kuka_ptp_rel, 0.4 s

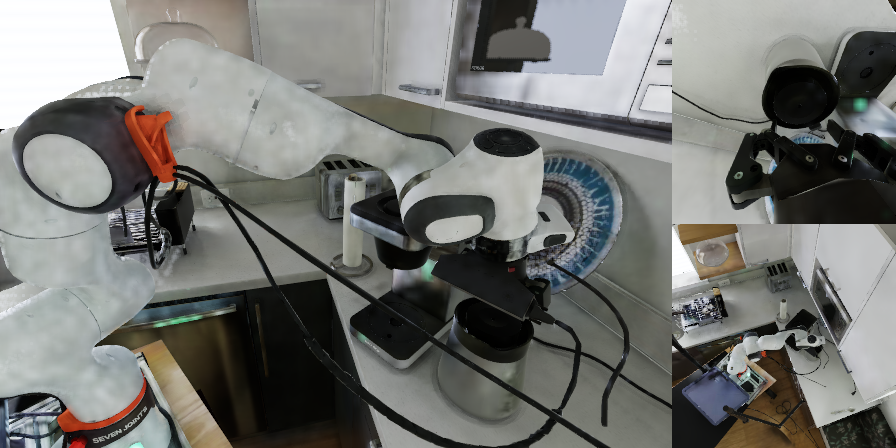R joints -65 17 27 -102 11 135 -46, 569 -427 199, 38 0 -93, 2 100 1, 87. Camera 26 -571 601, 61 66 -44, 72 -69 -2

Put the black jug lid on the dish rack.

PTP_REL {A1 0.41, A2 0.99, A3 -0.20, A4 -0.29, A5 -0.29, A6 1.25, A7 0.04}
GRIP(86.6)
